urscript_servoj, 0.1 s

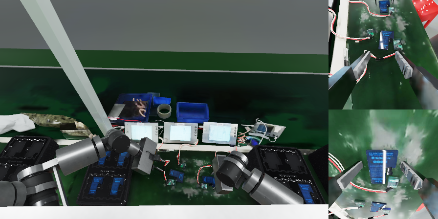R joints 107 -97 43 70 9 -84 -40, 292 -242 17, 0 6 -100, -100 7 0, 67. L joints -110 -101 149 -59 -47 53 60, 349 18 81, -13 -63 -77, -98 20 0, 43. Torso joints 33. Base. Camera 83 -1 848, 63 0 -78, 0 -100 -1
servoj([1.8624, -1.6964, 0.7541, 1.2197, 0.1637, -1.4687, -0.6983]) # right
rq_move(37) # right
servoj([-1.9220, -1.7613, 2.5972, -1.0234, -0.8125, 0.9310, 1.0465]) # left
rq_move(114) # left
set_torso([0.033])
set_base([0.000, 0.000, 0.0000])

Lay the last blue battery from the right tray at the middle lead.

servoj([1.8645, -1.6962, 0.7541, 1.2198, 0.1663, -1.4685, -0.6974]) # right
rq_move(39) # right
rq_move(117) # left
set_base([0.000, 0.000, -0.0001])
